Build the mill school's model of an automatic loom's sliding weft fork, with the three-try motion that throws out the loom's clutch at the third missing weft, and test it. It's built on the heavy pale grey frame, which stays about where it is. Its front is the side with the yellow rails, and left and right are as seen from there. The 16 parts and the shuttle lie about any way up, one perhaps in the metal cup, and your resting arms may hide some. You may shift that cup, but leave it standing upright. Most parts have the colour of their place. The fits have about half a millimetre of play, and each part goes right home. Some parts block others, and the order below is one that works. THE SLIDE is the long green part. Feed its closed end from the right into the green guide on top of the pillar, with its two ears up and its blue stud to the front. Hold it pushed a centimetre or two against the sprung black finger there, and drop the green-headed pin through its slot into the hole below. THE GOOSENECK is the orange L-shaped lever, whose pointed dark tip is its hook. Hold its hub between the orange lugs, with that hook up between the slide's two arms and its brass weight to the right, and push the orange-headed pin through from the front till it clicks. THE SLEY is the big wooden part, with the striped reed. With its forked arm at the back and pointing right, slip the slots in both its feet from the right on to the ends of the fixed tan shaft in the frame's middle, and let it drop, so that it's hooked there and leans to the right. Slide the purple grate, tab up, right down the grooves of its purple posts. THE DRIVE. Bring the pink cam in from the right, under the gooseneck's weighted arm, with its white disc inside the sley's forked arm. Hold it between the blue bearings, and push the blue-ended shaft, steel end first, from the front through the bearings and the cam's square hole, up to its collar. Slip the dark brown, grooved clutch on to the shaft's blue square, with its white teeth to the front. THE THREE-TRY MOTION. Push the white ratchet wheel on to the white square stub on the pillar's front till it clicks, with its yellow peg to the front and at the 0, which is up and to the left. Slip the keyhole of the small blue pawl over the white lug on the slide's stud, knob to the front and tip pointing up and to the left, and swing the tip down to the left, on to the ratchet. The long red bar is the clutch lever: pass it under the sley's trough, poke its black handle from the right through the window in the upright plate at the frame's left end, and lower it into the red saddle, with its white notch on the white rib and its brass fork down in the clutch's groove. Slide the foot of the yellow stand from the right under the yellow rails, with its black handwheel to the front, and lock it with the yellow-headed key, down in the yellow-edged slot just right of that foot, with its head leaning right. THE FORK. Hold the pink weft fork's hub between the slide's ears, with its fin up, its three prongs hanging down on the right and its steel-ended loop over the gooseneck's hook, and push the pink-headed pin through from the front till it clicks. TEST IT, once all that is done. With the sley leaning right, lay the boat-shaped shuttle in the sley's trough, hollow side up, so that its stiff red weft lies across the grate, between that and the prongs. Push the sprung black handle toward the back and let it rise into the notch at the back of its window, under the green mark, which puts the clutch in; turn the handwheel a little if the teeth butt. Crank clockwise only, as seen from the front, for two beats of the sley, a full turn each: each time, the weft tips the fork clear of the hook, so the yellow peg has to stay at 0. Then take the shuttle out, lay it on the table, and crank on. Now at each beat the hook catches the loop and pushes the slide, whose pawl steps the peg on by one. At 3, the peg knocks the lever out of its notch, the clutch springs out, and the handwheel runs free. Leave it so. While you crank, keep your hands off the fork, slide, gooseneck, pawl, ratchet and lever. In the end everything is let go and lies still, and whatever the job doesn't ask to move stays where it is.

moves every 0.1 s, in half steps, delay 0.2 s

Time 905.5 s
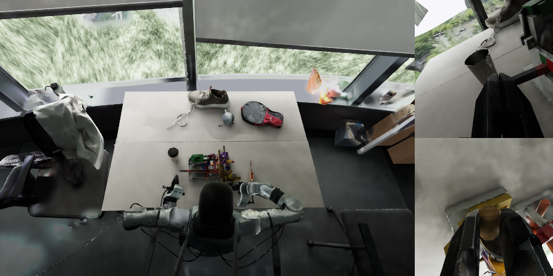C563 R539780319448582525415448494017e592720283 L469758329514508599587546484000e432725275

R484522495
R478516496
R474512496
R471504495
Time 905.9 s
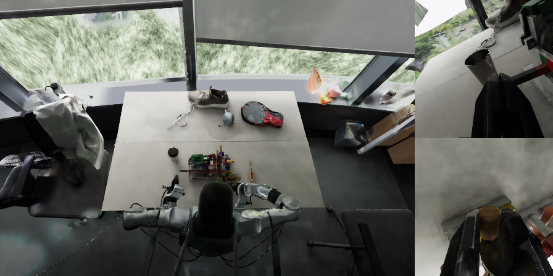C563 R536784319448582525415448494017e591723285 L469758329514508599587546484000e432725275

R471500495498502500490
R474494496
R474490498
R474484498
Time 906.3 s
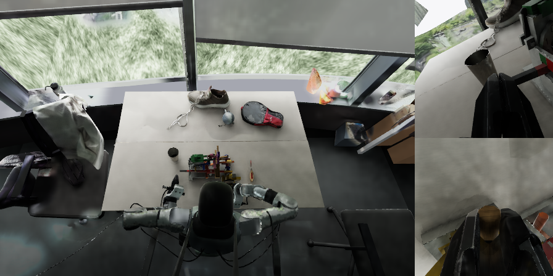C563 R531784319449582526414449495017e590727287 L469758329514508599587546484000e432725275

R474478498
R476470498
R480464500499498506490
R486460501501498506490
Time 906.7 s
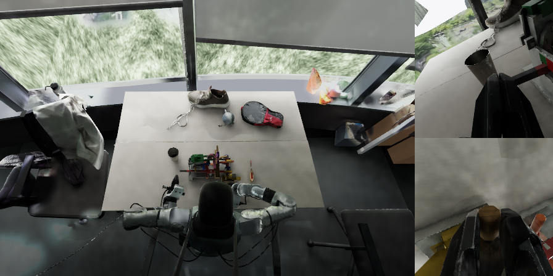C563 R529782319452584525413451496017e590727289 L469758329514508599587546484000e432725275

R494462501
R502464502
R508468503500498504490
R516472503
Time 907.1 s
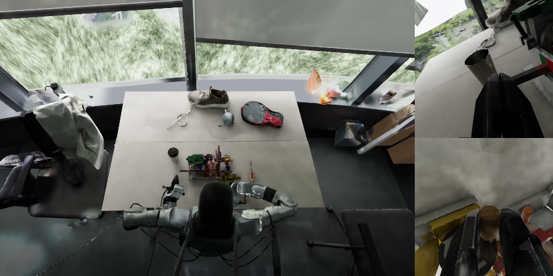C563 R528777319450583525414449496017e590725289 L469758329514508599587546484000e432725275

R520478504
R524486504
R527492506502498502490
R529498505
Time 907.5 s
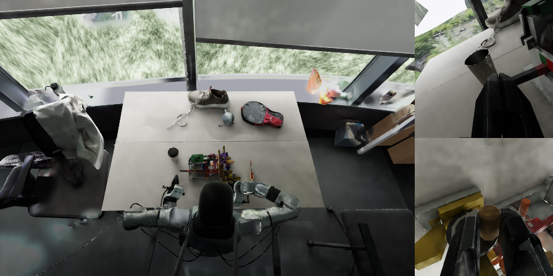C563 R532774319449583524414448496017e591720286 L469758329514508599587546484000e432725275

R528502503
R526508504
R526512502
R524520504
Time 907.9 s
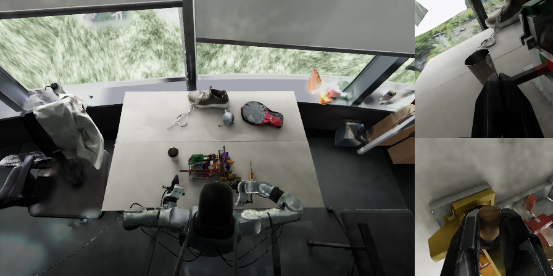C563 R536774319447581524415447495017e592718284 L469758329514508599587546484000e432725275

R522524502
R516530501
R508530499
R502532498
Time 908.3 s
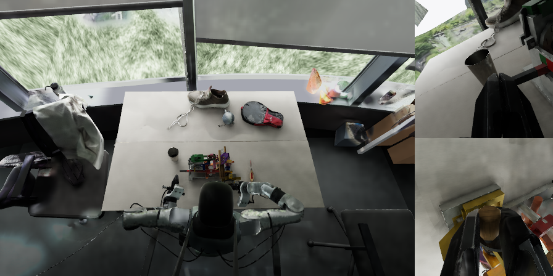C563 R539778319447581525416447495017e592719283 L469758329514508599587546484000e432725275

R498530498500500496490
R490526497
R486522497e496532504
R480516496e494532505
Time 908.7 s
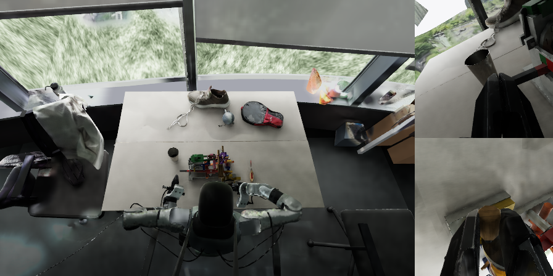C563 R537782319448582525415447494017e592723284 L469758329514508599587546484000e432725275

R478510500
R476504500
R472500497
R474494498
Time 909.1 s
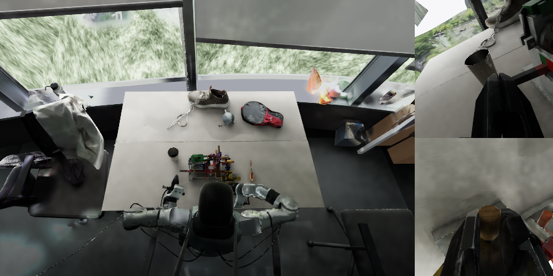C563 R532784319447581525416447494017e591727285 L469758329514508599587546484000e432725275

R474490498
R474484498
R474476500
R476470500499500506490
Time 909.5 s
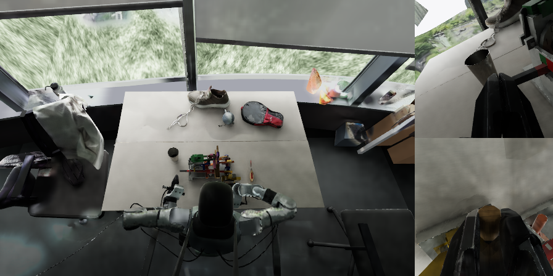C563 R530783319452584525413451495017e590729287 L469758329514508599587546484000e432725275

R480464500499500506490
R486460501501498508490
R494460503503498506490
R502464502
